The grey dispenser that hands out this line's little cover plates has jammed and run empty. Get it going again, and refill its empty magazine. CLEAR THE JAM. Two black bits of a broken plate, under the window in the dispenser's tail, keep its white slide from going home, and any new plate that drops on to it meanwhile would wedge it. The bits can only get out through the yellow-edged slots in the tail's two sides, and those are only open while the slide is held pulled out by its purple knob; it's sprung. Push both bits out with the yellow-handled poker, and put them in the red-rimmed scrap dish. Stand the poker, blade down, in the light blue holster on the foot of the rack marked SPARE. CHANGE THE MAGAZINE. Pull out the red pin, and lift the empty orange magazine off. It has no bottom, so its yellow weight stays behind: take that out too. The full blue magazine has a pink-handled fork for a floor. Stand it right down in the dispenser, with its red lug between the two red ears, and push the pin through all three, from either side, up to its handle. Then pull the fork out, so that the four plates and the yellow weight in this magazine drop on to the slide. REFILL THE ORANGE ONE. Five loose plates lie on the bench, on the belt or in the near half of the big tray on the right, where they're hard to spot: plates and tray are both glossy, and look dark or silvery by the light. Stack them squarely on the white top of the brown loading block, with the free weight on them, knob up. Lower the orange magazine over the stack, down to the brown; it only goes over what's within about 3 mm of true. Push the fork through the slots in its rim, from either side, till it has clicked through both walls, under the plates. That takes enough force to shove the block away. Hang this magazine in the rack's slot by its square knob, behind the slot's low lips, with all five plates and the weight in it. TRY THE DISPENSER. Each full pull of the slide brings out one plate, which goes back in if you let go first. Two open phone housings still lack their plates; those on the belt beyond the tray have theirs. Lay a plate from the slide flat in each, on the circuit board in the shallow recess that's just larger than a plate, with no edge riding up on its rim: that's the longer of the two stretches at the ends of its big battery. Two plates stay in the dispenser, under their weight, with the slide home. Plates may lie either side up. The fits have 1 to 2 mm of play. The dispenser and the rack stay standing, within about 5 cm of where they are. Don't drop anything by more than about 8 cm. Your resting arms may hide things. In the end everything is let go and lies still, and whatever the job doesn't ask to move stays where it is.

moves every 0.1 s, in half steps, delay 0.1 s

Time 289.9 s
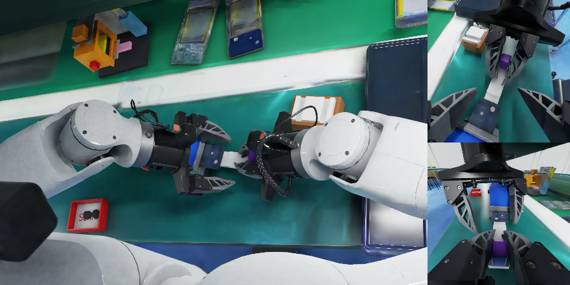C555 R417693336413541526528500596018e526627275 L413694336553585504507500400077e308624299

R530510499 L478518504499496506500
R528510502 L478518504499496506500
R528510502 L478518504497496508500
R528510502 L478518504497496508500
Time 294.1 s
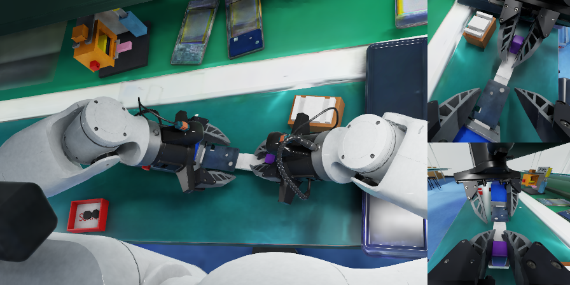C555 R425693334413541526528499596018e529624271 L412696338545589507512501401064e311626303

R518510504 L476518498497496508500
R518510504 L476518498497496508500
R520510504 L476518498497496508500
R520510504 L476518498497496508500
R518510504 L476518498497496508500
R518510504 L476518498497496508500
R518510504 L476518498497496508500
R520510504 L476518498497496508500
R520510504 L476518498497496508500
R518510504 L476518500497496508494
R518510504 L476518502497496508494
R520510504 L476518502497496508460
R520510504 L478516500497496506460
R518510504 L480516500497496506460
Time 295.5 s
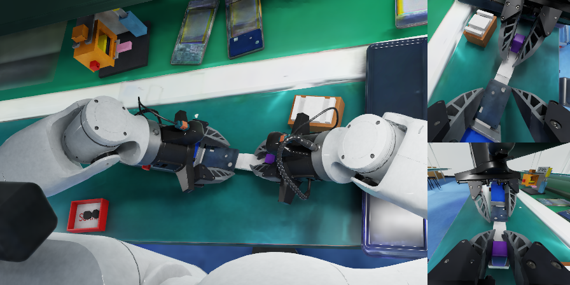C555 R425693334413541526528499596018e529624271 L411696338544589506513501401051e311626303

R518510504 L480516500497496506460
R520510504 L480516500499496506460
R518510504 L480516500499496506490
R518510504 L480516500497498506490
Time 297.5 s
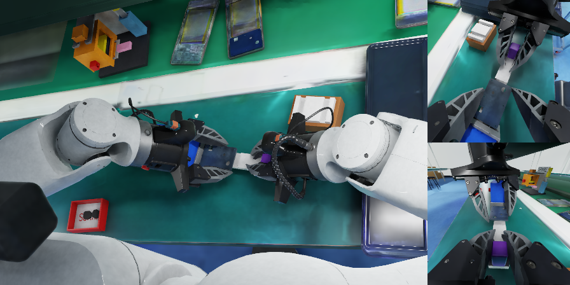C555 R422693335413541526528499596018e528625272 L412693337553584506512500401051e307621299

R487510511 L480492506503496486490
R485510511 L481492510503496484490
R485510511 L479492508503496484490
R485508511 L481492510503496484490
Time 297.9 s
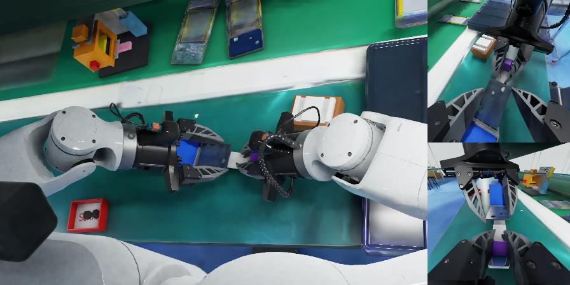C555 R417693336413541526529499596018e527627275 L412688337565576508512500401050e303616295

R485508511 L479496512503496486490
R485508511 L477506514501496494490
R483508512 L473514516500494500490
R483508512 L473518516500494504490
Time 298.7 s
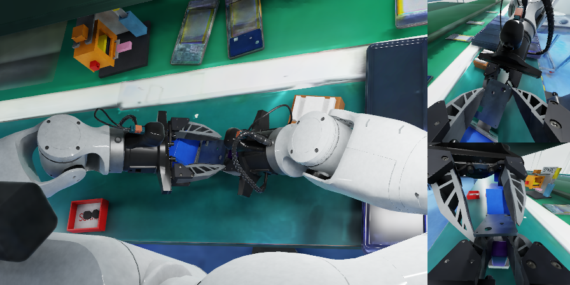C555 R407693340413541526528499596018e521632281 L413684337575565508511500401050e301611292

R487506511 L471522517499494510490
R491504509 L471522517501494510490
R493504507 L473522516501494508490
R498504504 L473522516501494508490
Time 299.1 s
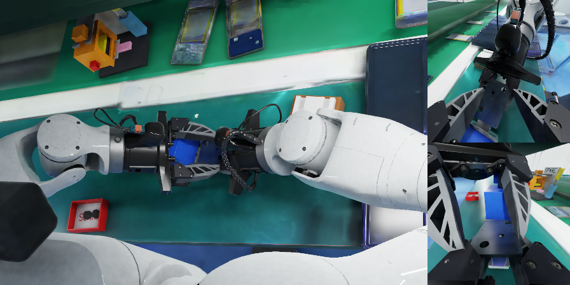C555 R403693341413541526528499596018e519634283 L413684337575565508511499401050e301611292

R502504504 L473522516501494508490
R502504504500502500514 L477518516501494510490
R502504504500502500512 L481512516501494510490
R502502504500502500510 L485510515501494508490
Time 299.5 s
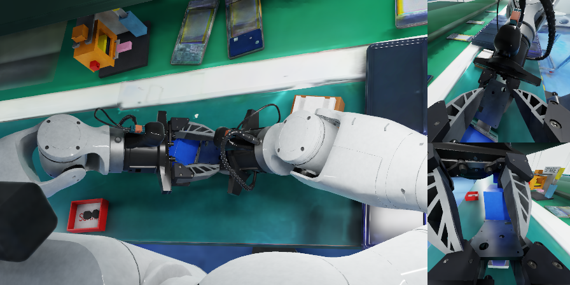C555 R403693341413541527529499596024e519634283 L413684337575566508512500401050e301611292

L489506513501496506490
R510496497 L492496519500496504490
R522494494 L492486525502496500490
R530492493 L494480527
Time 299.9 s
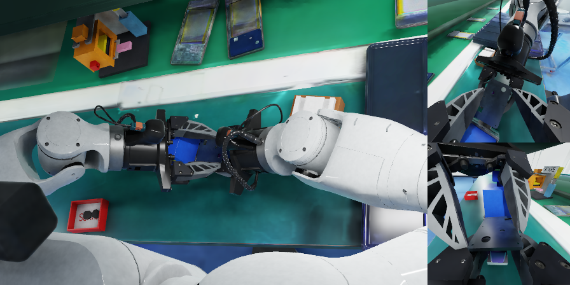C555 R404694341413542527529499596029e519633282 L412683338573567509513499401050e301611293

R528490494 L498480522502498496490
R526488494 L504478522
R524486496 L502480524502500496490
R524486498 L504480524
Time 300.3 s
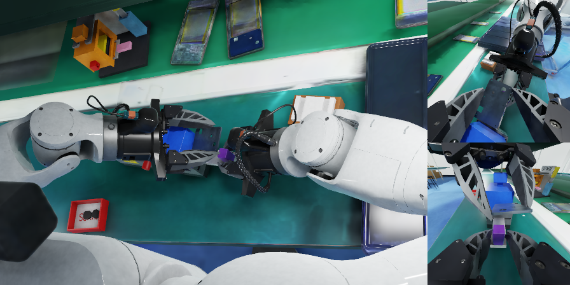C555 R410693339413542527529499596029e523631279 L412680342575566510514499401050e301611293

R520486498 L504482520502500496490
R518486500 L504482518
R510488501 L503488512
R510488503 L503494506
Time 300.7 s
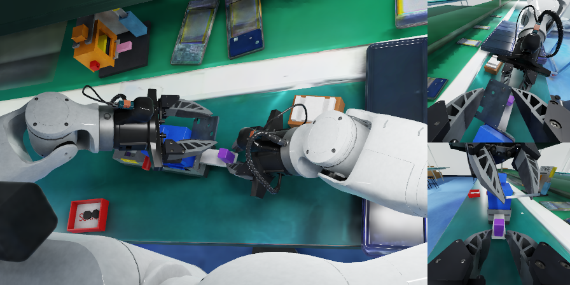C555 R414692338413542526529500596029e525628277 L412677346576564510514500401050e301611294

R510488501
R508490501
R504484502502500502540
R502480502500500502540
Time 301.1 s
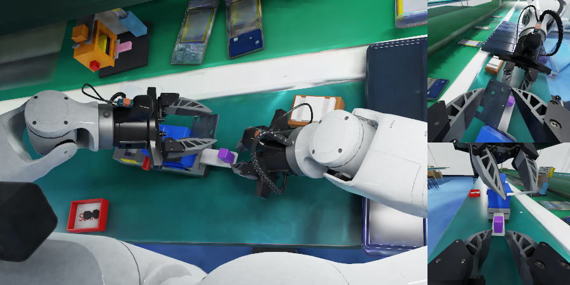C555 R416692337413542527529500596036e526627276 L413676346576564511514500401050e301611294

R503480506500500502530
R503482506502500502510
R504482504
R504482504
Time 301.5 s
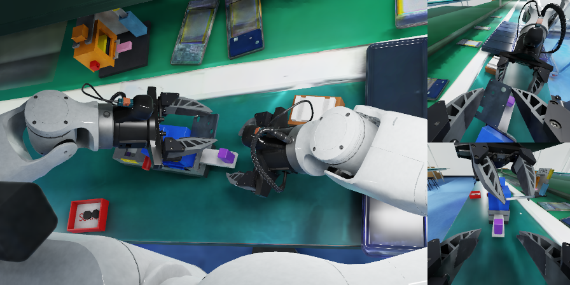C555 R417690337413542526529500596072e527626275 L413676346576564511514500401050e301611294

R502482504
R502484504
R502484504
R502482504
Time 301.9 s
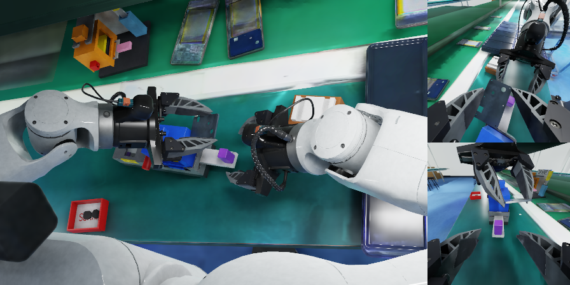C555 R418688337413542526529500596072e528625274 L413676346576564511514500401050e301611294

R502482504
R502484504
R500486504502500502506
R500484504502500502506
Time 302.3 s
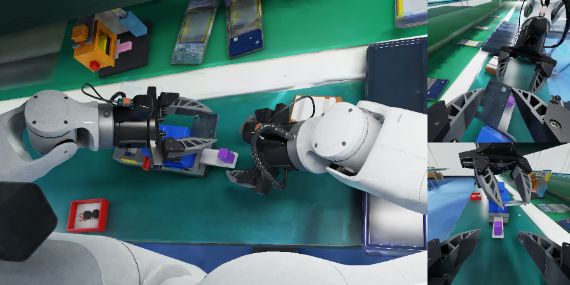C555 R418686337413542526529500596073e529624274 L413676346576564511514500401050e301611294

R500486504
R500490504
R498492504
R498492504
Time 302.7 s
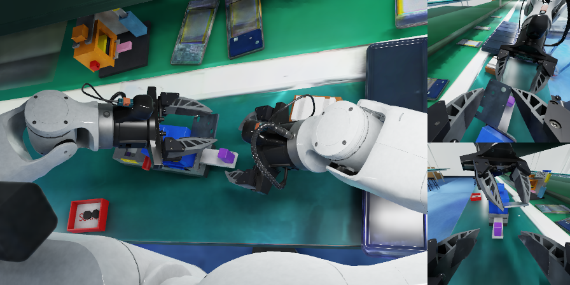C555 R418685337413542526529500596078e529624273 L413676346576564511514500401050e301611294

R498494502
R500496502
hold
hold
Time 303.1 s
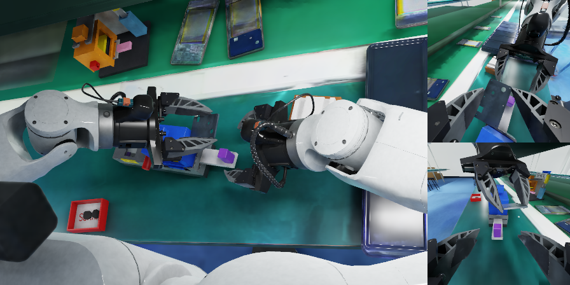C555 R418684337413541527529500596078e529623273 L413676346576564511514500401050e301611294

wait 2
L501498506502502498490e502504500
L502496524508506501490e507518505
L502496548514510505490e515536515
L498492570519512506490e524550520
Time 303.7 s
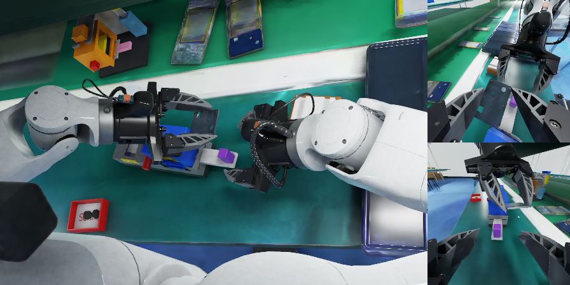C555 R418684337413541527529499596078e529623273 L413676349576564510510504401050e303614295

L490492589519508510490e532562521
L479492602517502513490e538568521
L467492603511496511490e544570516
L456498598505488510490e547566512
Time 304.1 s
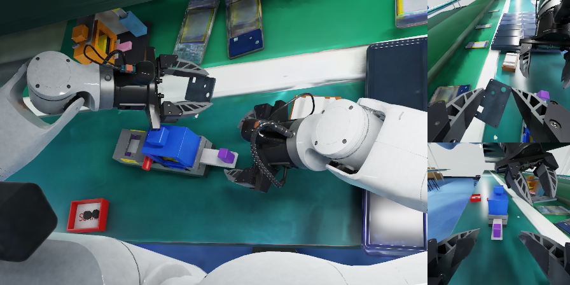C555 R418684337413541527529499596078e529623273 L410674366571569514503517402050e309626299

L451504585499484508490e547560508
L453510564492484505490e543552506
L460512546492484503490e534538503
L474510524494488501490e520522500
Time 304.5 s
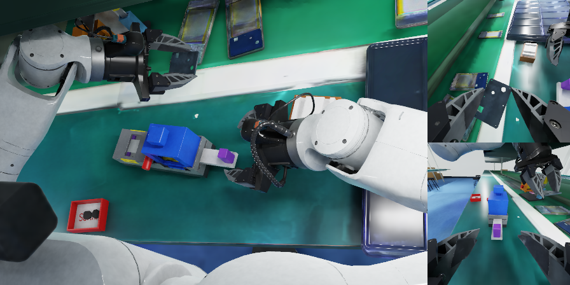C555 R418684337413541527529499596078e529623273 L401676382565573520511516402050e318637301

L489506507e508510499
L496504500
L498504498
L498504498
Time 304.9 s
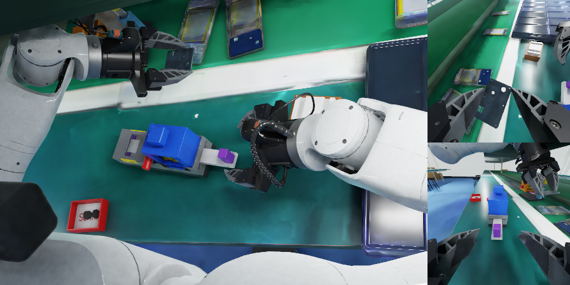C555 R418684337413541527529499596078e529623273 L399676384564574521515514402050e320640302

L498504498
hold
L498506504e503498506
L499520514496500502490e510498517
L502536528492502503490e519496534
L502550540490502505490e526492548
L496560551489502509490e531486557
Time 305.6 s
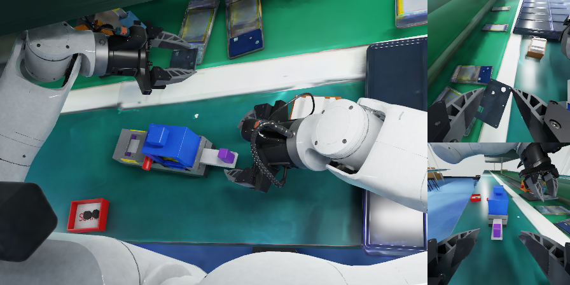C555 R418684337413541527529499596078e529623273 L399682387563575518514511402050e322639305

L489564555489502513490e536480563
L479562558491500517490e536474563
L469554559494500519490e535468559
L461542558496500518490e533464555
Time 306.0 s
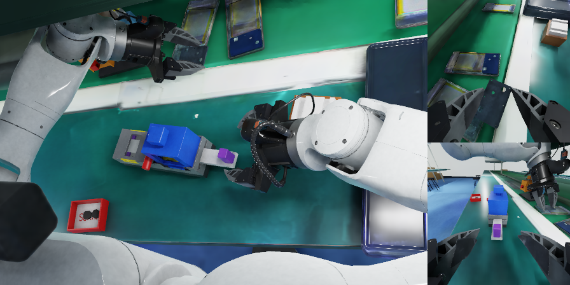C555 R418684337413541527529499596078e529623273 L396695398556582511513505401050e329635317

L456528552498498518490e528466546
L459516542499498516490e521472534
L474508526499498510490e514480521
L489502511e505490510
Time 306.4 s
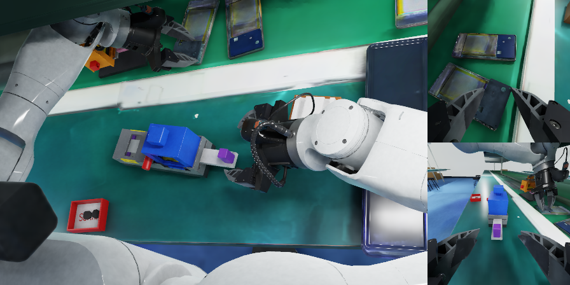C555 R418684337413541527529499596078e529623273 L389700407546588510514504401050e334630325

hold
hold
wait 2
L498508500
L498518500
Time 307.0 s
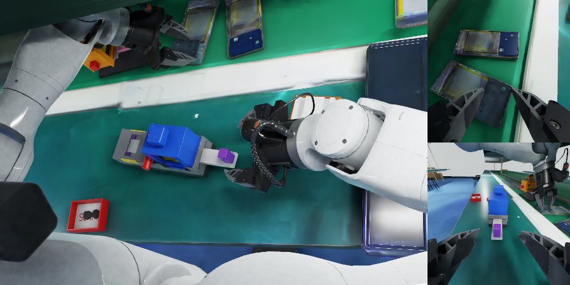C555 R418684337413541527529499596078e529623273 L388701408545588510514504401050e335629326

L500518498
L502514496
L500508498
L500506498
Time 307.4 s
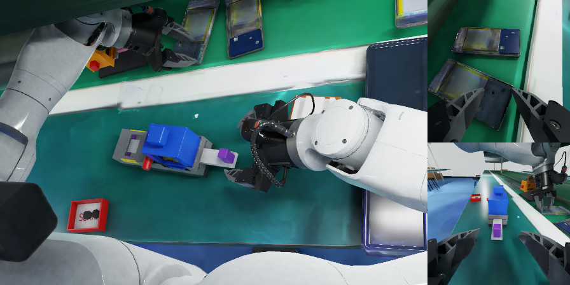C555 R418684337413541527529499596078e529623273 L388703408546588511514505401050e336629326

L500504498500502500514
L500504498500502500513
L500502498500500500511
L500504496
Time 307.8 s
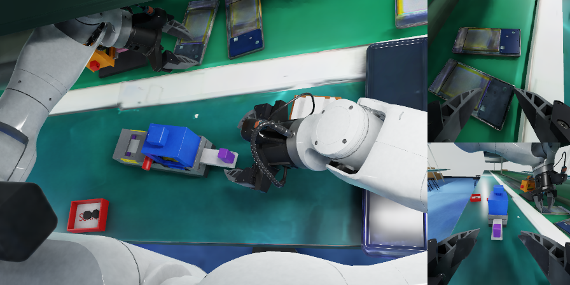C555 R418684337413541527529499596078e529623273 L388703408546588511514505401061e336630326

L500504496
L500504496
L500504496
L500492496499500494500
L500480496501502488500
L500470502503502488500
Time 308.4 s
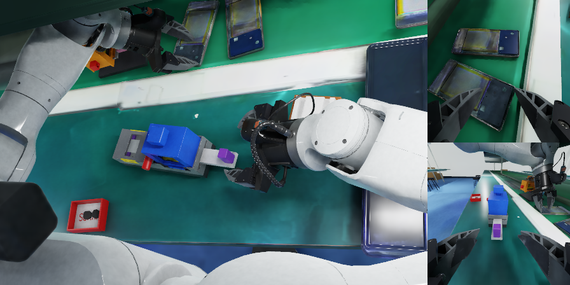C555 R418684337413541527529499596078e529623273 L388702407548587510513504401061e335630326

L501466510503500490500
L503464508503500488509
L501462508505498486509
L499462508505498484506
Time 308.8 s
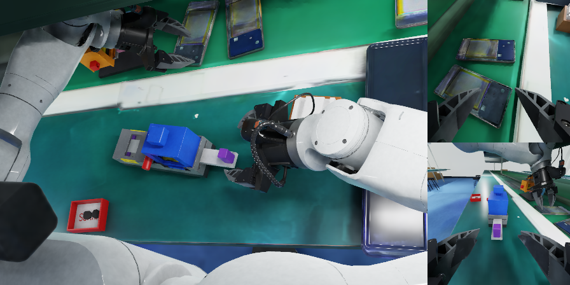C555 R418684337413541527529499596078e529623273 L388697407555583510513503401067e333629325

L501462508505500486500
L501462508505500486508
L501462506505500486508
L501464506505500486500
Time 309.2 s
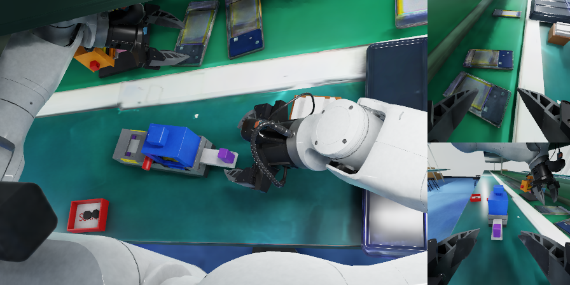C555 R418684337413541527529499596078e529623273 L388691407564576511513504401075e330629323

L501470508505500488500
L499482508503500494500
L497490506
L499492506
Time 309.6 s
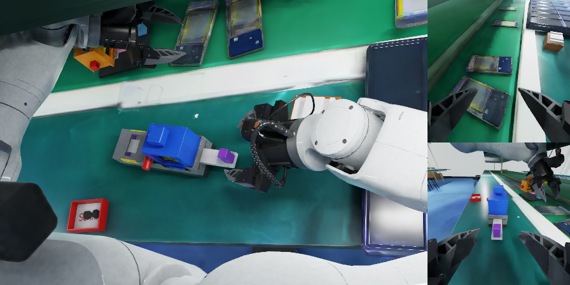C555 R418684337413541527529499596078e529623273 L389688407568572512513504401078e329629322

L499490506
L501490506
L499492508
L501494506
L500494504
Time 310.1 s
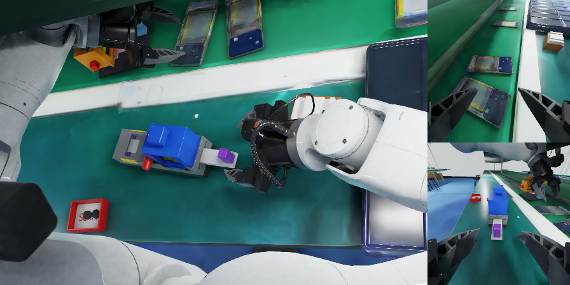C555 R418684337413541527529499596078e529623273 L388687407568572512513504401078e329629322

L502496502
hold
hold
hold
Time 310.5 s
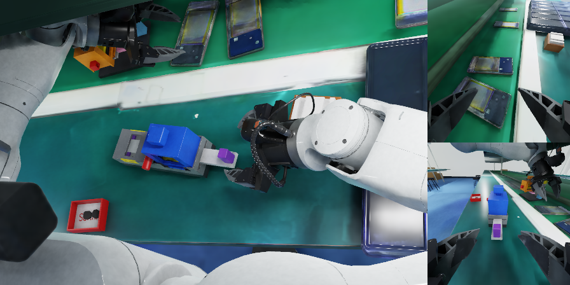C555 R418684337413541527529499596078e529623273 L388687407569572513513505401078e329629322

hold
hold
hold
hold
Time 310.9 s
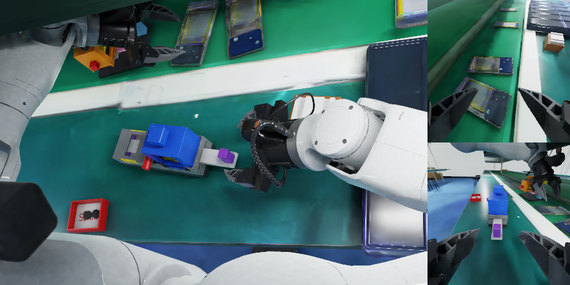C555 R418684337413541527529499596078e529623273 L388687407569572513513505401078e329629322

hold
hold
hold
hold
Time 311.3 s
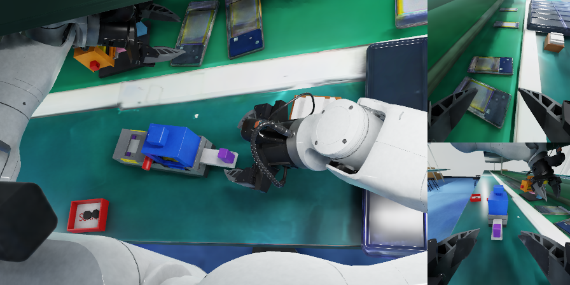C555 R418684337413541527529499596078e529623273 L388687408569572513513505401078e329629322

hold
hold
hold
hold
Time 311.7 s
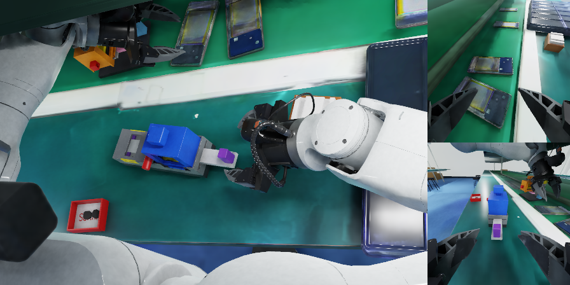C555 R418684337413541527529499596078e529623273 L388687408569572513513505401078e329629322

done
